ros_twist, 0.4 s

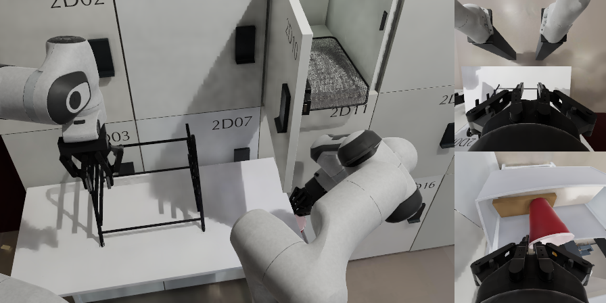R 500 -444 -153, -11 72 -68, -99 -2 15, 9. L 296 97 319, -16 1 -99, 0 100 1, 36. Camera -447 -60 1063, 72 -13 -68, -18 -98 0

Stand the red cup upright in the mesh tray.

right_twist: {linear: {x: -0.001, y: -0.002, z: 0.013}, angular: {x: 0.00, y: 0.00, z: -0.01}}
right_gripper: {position: 0.000}
left_twist: {linear: {x: 0.000, y: 0.000, z: 0.000}, angular: {x: 0.00, y: 0.00, z: 0.00}}
left_gripper: {position: 0.036}
